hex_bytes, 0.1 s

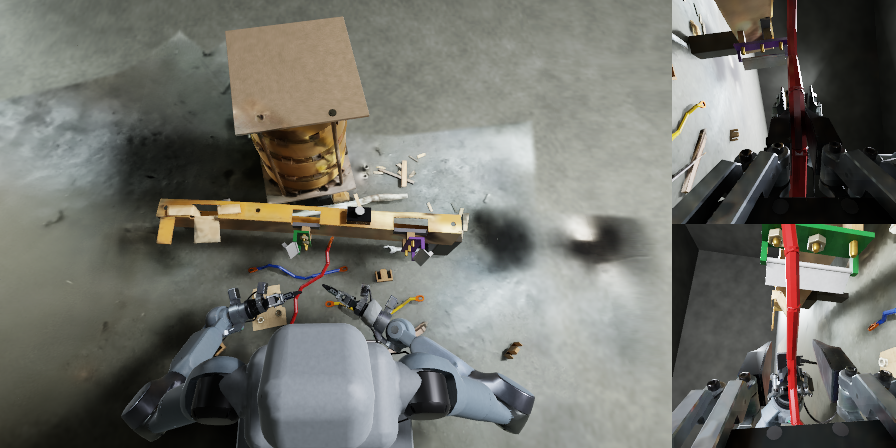R -22 1223 237, -85 6 53, 15 98 12, 36. L -117 1239 219, 95 -12 30, -9 -99 -13, 12. Camera 1546, 1 93 36, 100 -1 0

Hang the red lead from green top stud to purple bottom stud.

800800800800800800A5B8057F48627DE7E97C6FFF
